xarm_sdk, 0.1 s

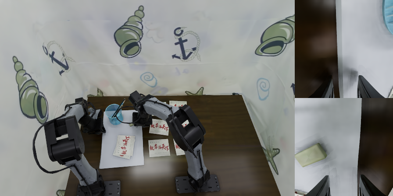R 307 29 29, 1 21 -98, 0 -98 -21, 34. L 288 242 19, -2 -32 -95, 2 -95 32, 28. Camera -110 -8 910, 56 -1 -83, -5 -100 -2
right.set_servo_cartesian([307.3, 28.6, 29.2, -167.8, -0.3, -0.2])
right.set_gripper_position(294)
left.set_servo_cartesian([288.2, 242.0, 19.3, 161.3, 1.5, 0.6])
left.set_gripper_position(246)

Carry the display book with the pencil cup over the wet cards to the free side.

right.set_servo_cartesian([302.4, 23.9, 2.3, -170.5, 2.6, -0.3])
right.set_gripper_position(293)
left.set_servo_cartesian([284.1, 240.7, 8.4, 160.7, 3.7, 0.4])
